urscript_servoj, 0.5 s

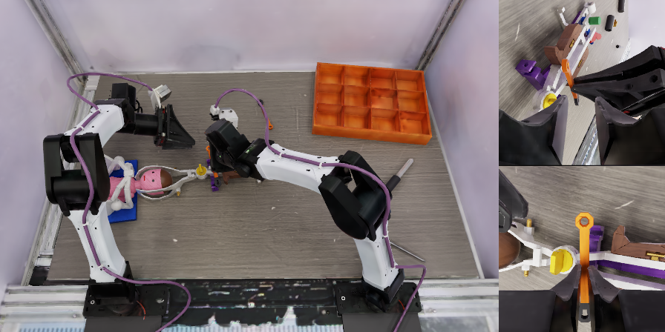R joints 50 117 85 -12 10 34, 350 97 84, 58 43 -69, 31 -90 -31, 8. L joints 2 118 85 -41 65 -2, 392 162 123, 14 -91 -40, -20 -42 89, 28. Camera -162 -9 962, 49 1 -87, -1 -100 -2
servoj([0.8666, 2.0472, 1.4787, -0.2136, 0.1752, 0.5931]) # right
rq_move(231) # right
servoj([0.0266, 2.0661, 1.4848, -0.7227, 1.1419, -0.0309]) # left
rq_move(176) # left

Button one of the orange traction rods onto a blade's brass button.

servoj([0.8635, 2.0290, 1.4855, -0.1311, 0.1983, 0.5990]) # right
rq_move(255) # right
servoj([0.0266, 2.0661, 1.4848, -0.7219, 1.1434, -0.0309]) # left
